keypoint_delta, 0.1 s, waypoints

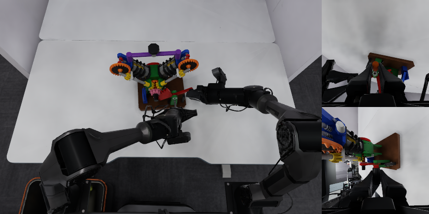R 126 725 355, -81 53 27, 56 83 5, 18. L 69 758 293, 19 84 51, -96 26 -8, 16. Camera 849, 1 92 39, 100 -2 0

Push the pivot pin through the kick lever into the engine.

R500498500511516499492486498 L501500500513496501483504499
